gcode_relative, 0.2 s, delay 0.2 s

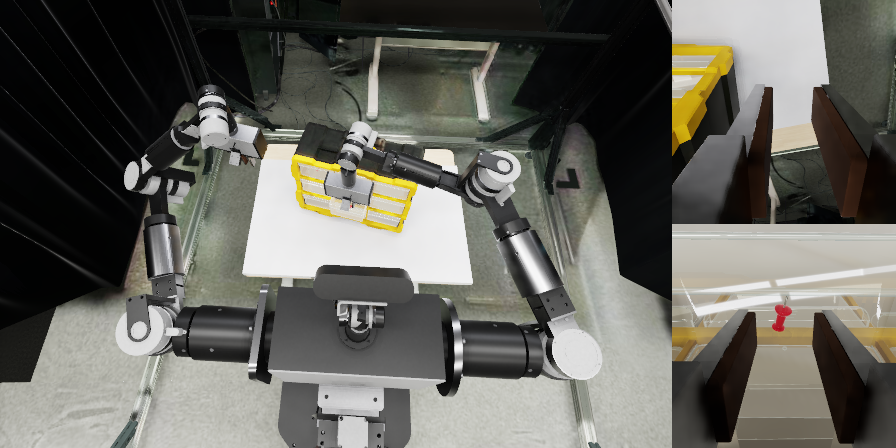R 471 24 167, 16 -4 -99, 23 97 0, 23. L 489 321 352, 17 -4 -99, 22 97 0, 16. Camera -146 35 1209, 46 2 -89, 6 -100 0

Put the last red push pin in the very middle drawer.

T1 G91 G1 X-4.3 Y-2.4 Z29.7 A0.0 B0.0 C0.0 S22.7
T2 G91 G1 X0.0 Y0.0 Z0.0 A0.0 B0.0 C0.0 S14.9
